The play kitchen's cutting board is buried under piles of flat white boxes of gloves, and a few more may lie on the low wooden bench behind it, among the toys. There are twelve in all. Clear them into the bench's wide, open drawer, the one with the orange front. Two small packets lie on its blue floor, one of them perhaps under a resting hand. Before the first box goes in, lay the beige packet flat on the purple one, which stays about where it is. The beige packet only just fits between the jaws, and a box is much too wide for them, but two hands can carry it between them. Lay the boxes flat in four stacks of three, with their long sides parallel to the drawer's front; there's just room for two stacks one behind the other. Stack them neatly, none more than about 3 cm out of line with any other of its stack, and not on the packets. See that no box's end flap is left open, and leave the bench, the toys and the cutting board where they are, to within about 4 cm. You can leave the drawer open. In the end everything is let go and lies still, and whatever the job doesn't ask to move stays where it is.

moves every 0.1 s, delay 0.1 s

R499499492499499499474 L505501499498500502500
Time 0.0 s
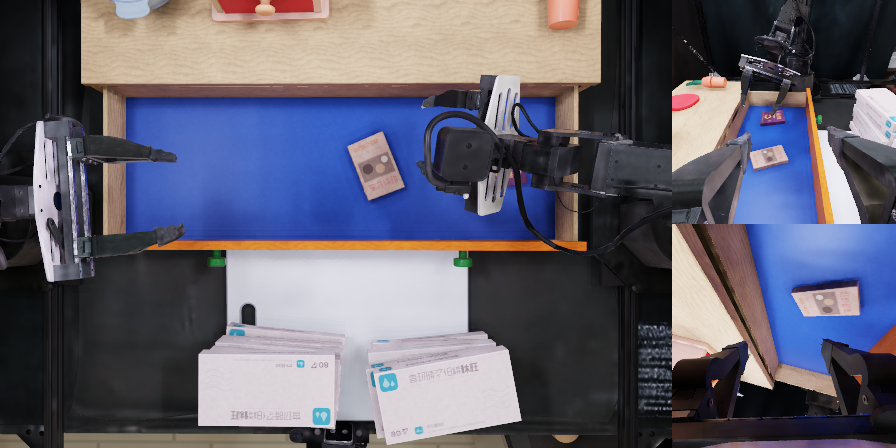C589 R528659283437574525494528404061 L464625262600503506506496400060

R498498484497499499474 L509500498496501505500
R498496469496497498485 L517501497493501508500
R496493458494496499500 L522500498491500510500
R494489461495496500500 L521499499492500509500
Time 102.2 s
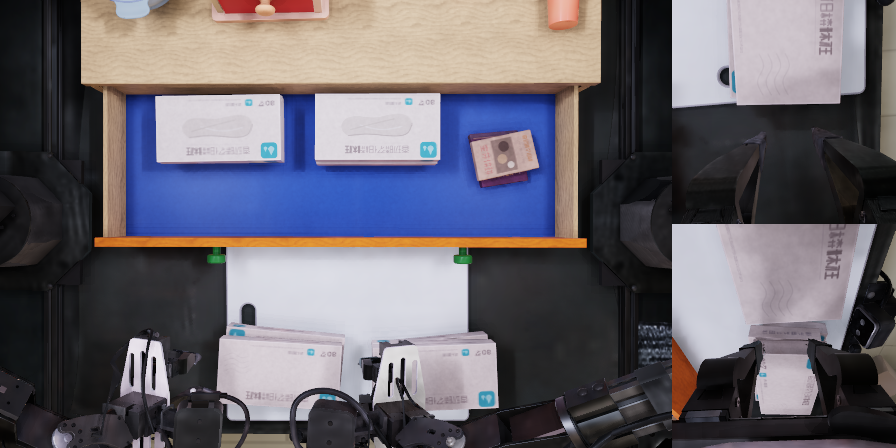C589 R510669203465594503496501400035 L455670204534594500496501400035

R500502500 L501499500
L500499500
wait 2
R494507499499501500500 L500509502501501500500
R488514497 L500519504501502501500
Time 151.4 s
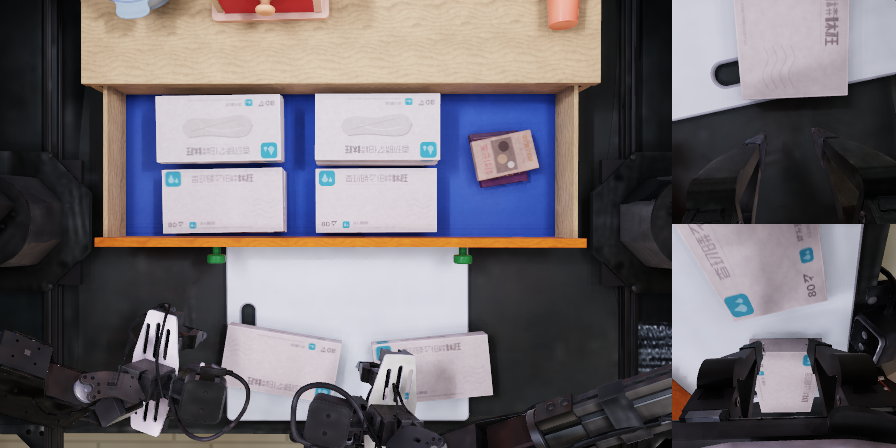C589 R509679198466594506483500401035 L453682209533594496483501401035

R499509501 L505496495
R499508501 L504496496
R500509501 L504496496
R500506500 L503497497
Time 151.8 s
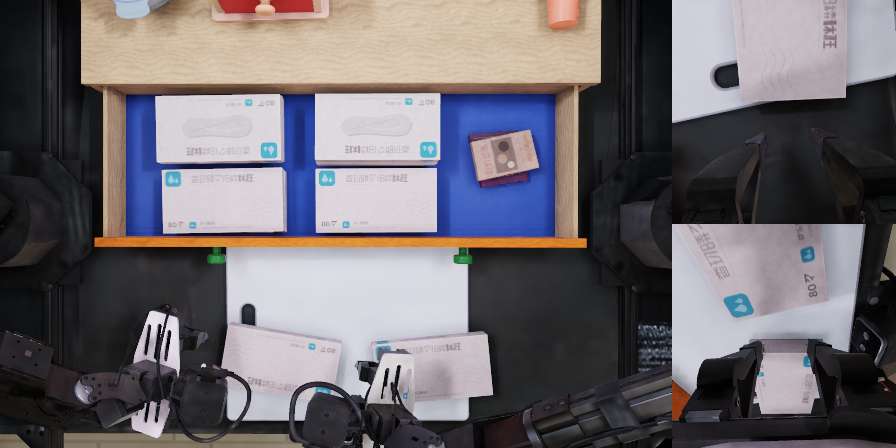C589 R508680199466594506483500401035 L453682208533594495483501401035

R500503500 L502498498
hold
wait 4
R495508501 L503507499500501500500
R490514502 L506514498
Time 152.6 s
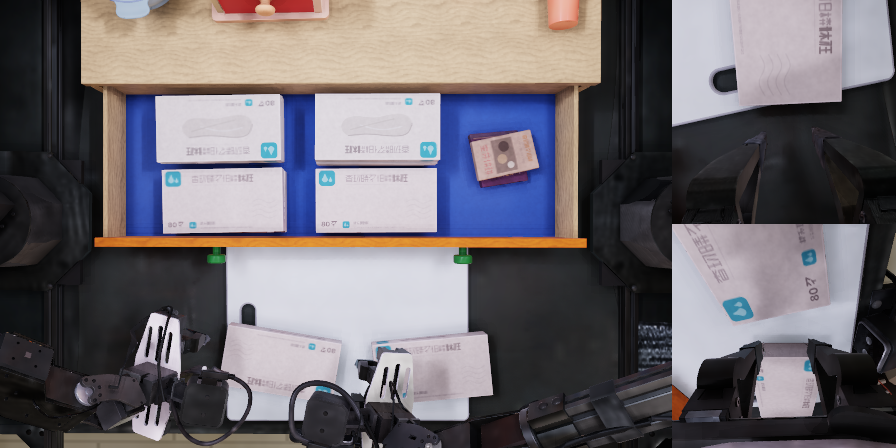C589 R508682199467594507483501401035 L454681207534594495483500401035

R488517502 L507517497
R489517502 L506518498501499501500
R492511501 L506513499
R494505500 L506508500
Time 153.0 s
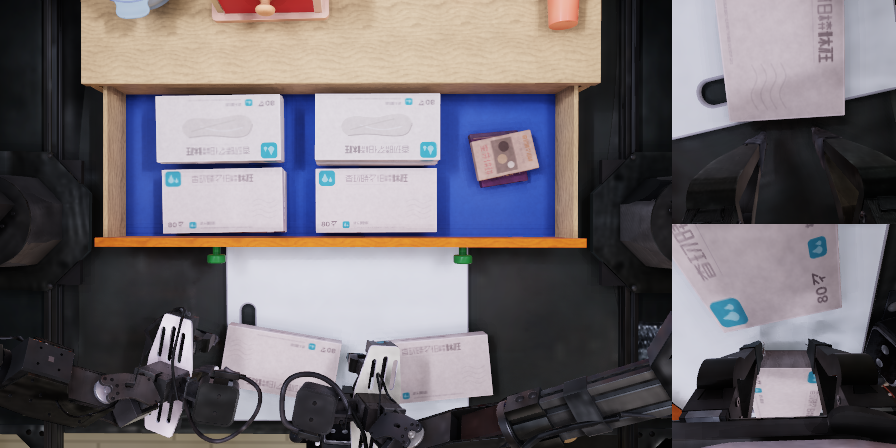C589 R505688199467594507483501401035 L456687206534594495481501402035

R491501505500500501500 L510503500499498499500
R487499509500501502500 L512501500
R486498512500502502500 L511499500499498498500
R486496513500502503500 L511497500499498498500
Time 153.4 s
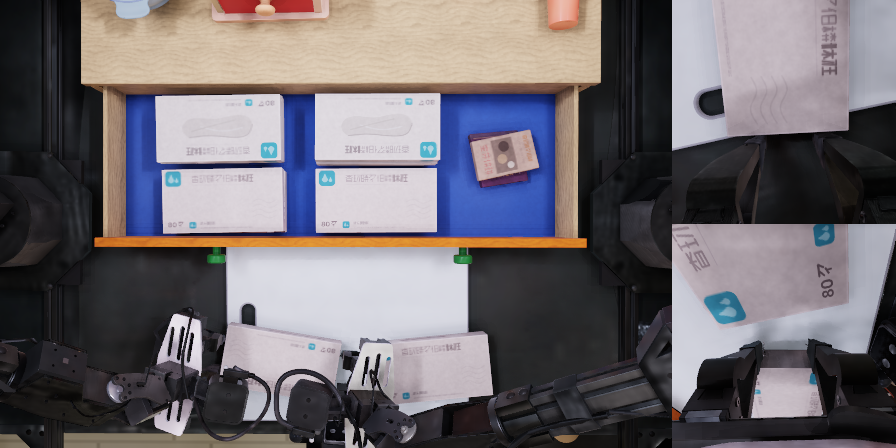C589 R503689200467594507484501401035 L458688206534594495482501402035

R487494513500503503500 L511493501498499497500
R487491513500503503500 L511490500498498497500
R487486513500503503500 L511486501498498497500
R486481513499504503500 L511482501498497497500
R485472516499505504500 L511473503497497497500
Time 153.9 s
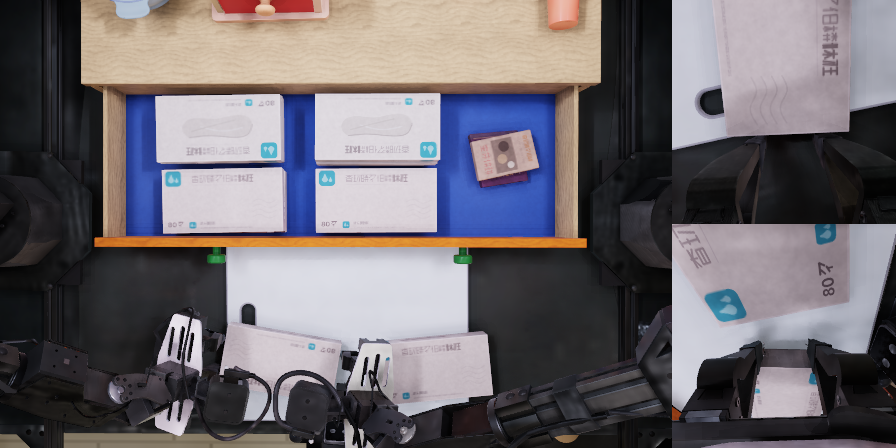C589 R503688200467594507484502401035 L458688206533594496482502402035

R484463519498505504500 L511466505497496496500
R480451532497505505500 L504461519498495497500
R476443544497504506500 L496460531499495498500
R473441554498502506500 L493461542499494498500
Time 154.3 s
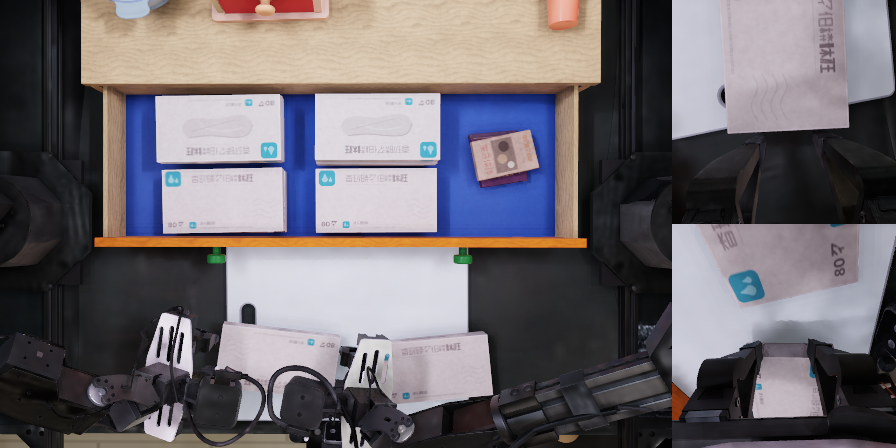C589 R503684203469595508483503401035 L458680208534594495484501401035

R472442558498502506500 L491464547499493499500
R472442560498501507500 L491465548500493499500
R473442559498501508500 L492466548500493498500
R473449556497501508500 L493475546500493498500
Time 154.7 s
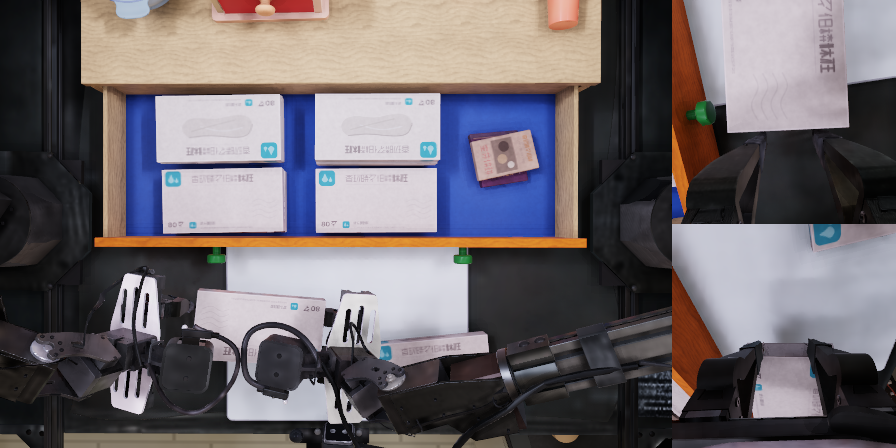C589 R498670220469595507487503401035 L453665223534594497489500401035

R475458553497501508500 L493483543499493498500
R476464546498502508500 L495489537499494498500
R476469545498501508500 L494493537499494498500
R475474546498500508500 L493497538499494498500
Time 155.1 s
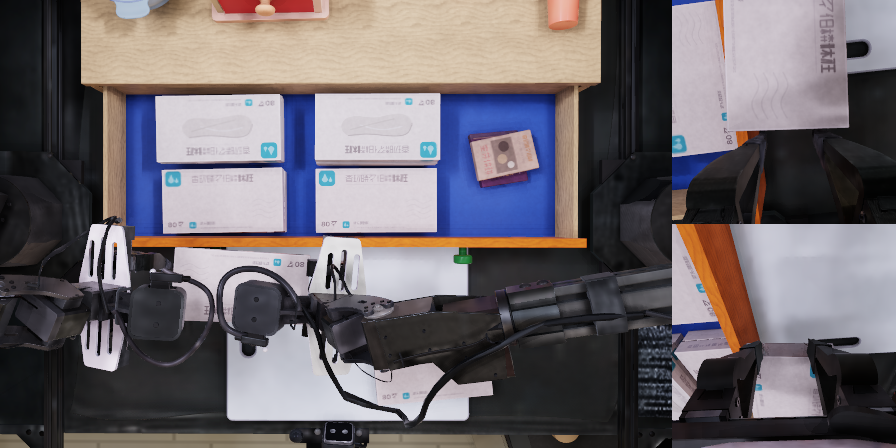C589 R493664235469595505490502401034 L448659237535594498494500400035

R476478542498500508500 L495499534499494498500
R476479541498500508500 L494500535499494499500
R476482539499499507500 L494499535499494498500
R477484535499499507500 L495499533499494498500
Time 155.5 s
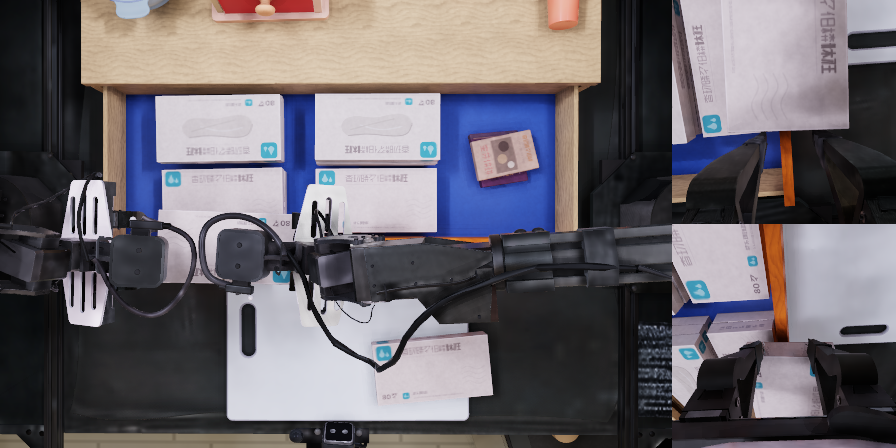C589 R490661247468595503493501400035 L445658247535594498497499400035

R479488529499498506500 L497501527499496498500
R480491521499498506500 L498503521499498498500
R482492516499498506500 L500504517499498497500
R483491511498498506500 L502504514499498497500
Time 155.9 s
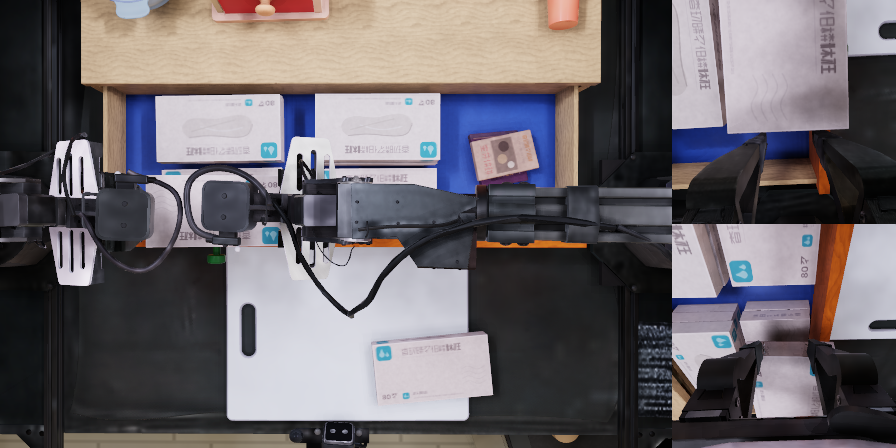C589 R486661260467594502497502400034 L441659258535594500500499400035

R485491507498499505500 L503503510499499497500
R487493501499499505500 L504504505
R490495496499499505500 L505504501499500498500
R491496494499499505500 L506505499
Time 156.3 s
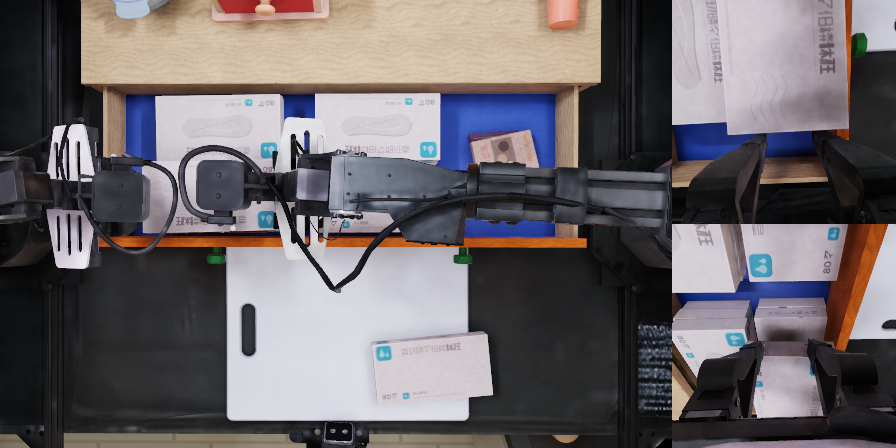C589 R484662264467594502499501400035 L440660262535594500500500400035

R493499494499499504500 L506506499500500499500
R495502493499499503500 L507506500
R494500493499500503500 L507504499
R494498493499500503500 L507502499
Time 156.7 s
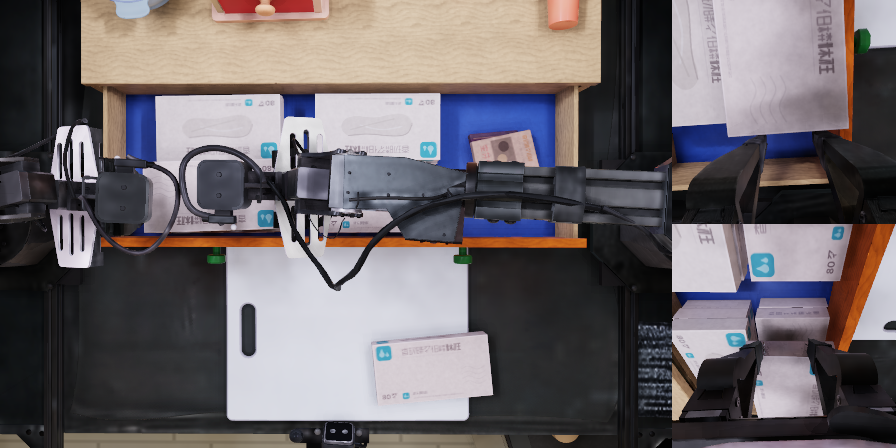C589 R484663265466594502499502400035 L439662262534594500499500400035

R494497492499499503500 L506501499
R494497492499499503500 L506501499
R494496492499499504500 L506501498
R494496492499500504500 L506501498
R494495492499500504500 L507501498
R494495492499499503500 L506501499
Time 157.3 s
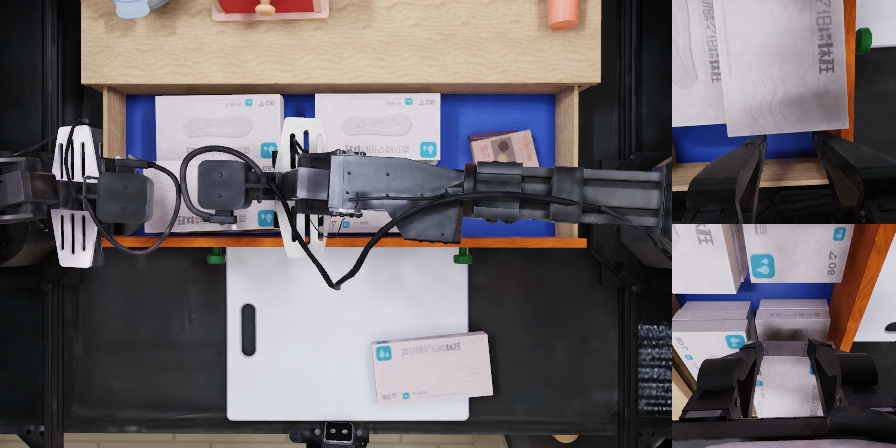C589 R484664265467594502499502400035 L439662262534594500499500400035

R494494492499499503500 L507500499
R494495492498499503500 L507500498
R494495492498500503500 L507500498
R494495493499500503500 L507500498
R494495492499500503500 L506500499
R494495492499499503500 L506500499
R494499489499500503500 L506508498499501498500
R493504486499501503500 L506515497
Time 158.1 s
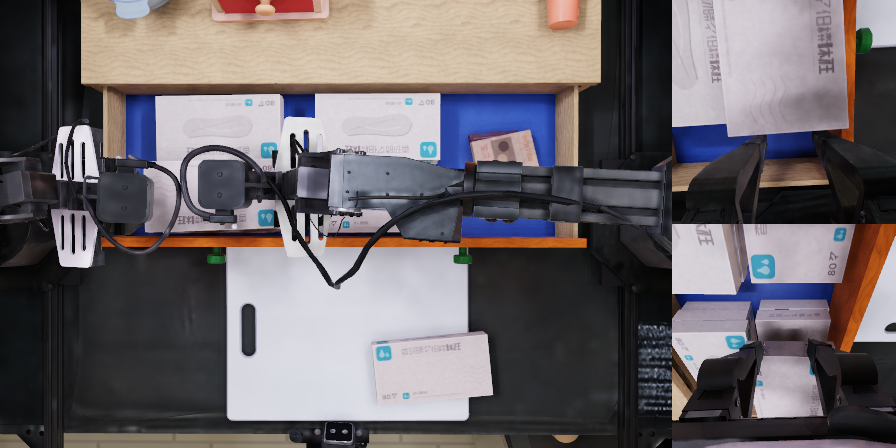C589 R484664265467594502500502400034 L439663262534594500499500400035

R493511486500502503500 L505523497499502499500
R494517485499502504500 L505527497499503499500
R493514487499501504500 L505523497
R494512490499500504500 L505518499
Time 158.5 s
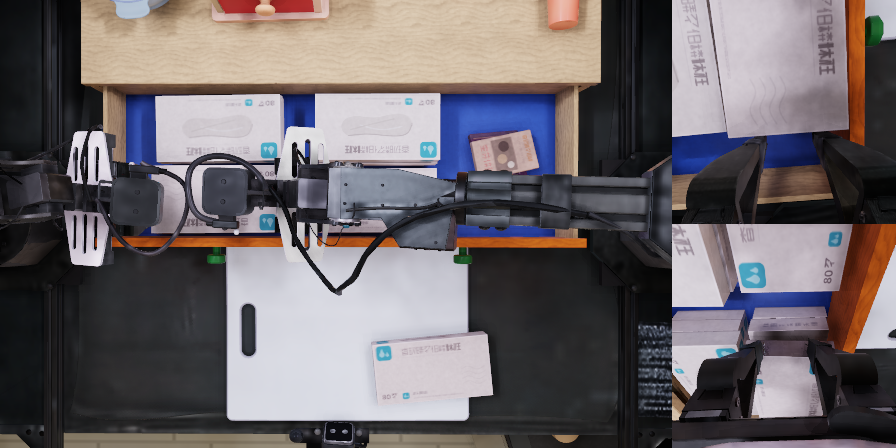C589 R484668263467594503497502400035 L439669262534594499496500400035

R494505491499500504500 L505511499
R494502492499500503500 L506507499
R500504492499500501500 L499507498500499500500
R506508493499500498500 L493509498500499502500
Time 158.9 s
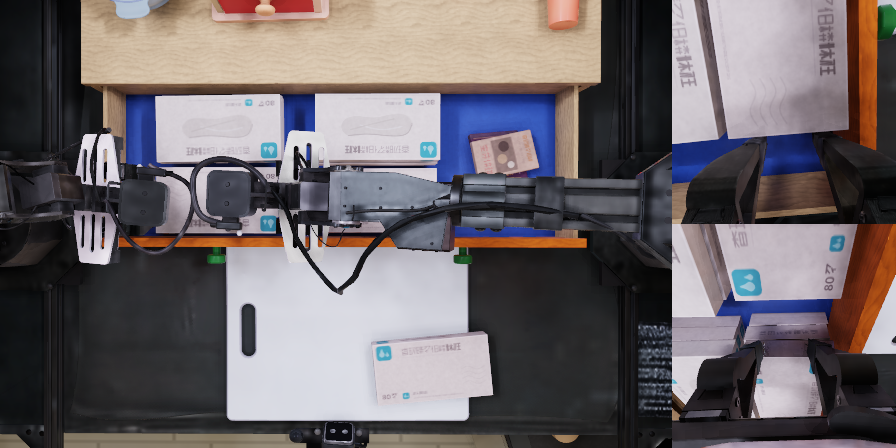C589 R484672263466594503497502400035 L439674262533594499495500400035

R511503493499501499500 L488506498500501503500
R515499493 L483504498499502503500
R510483494499499501500 L489490497500501502500
R504466495499496502500 L497478497500499501500
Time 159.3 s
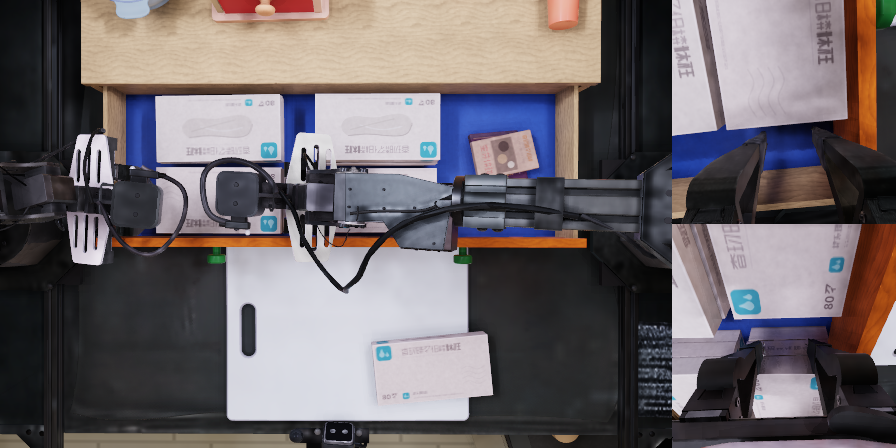C589 R487675263468595503496502400035 L437674262533594499494501400035

R514467487499496502500 L511476488501498500500
R523473480499496502500 L521481479
R527481477500497502500 L522488476
R531490472 L524494475499500502500
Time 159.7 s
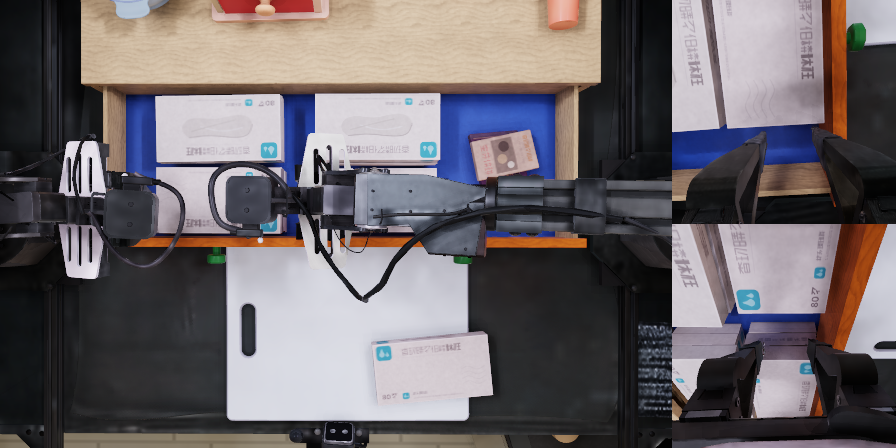C589 R492667260468595502500502400035 L440666258535594501497502400035

R533493472 L527498474499497501500
R536494471499498501500 L530500471
R525496480 L520501478
R526497479 L521501479500499501500
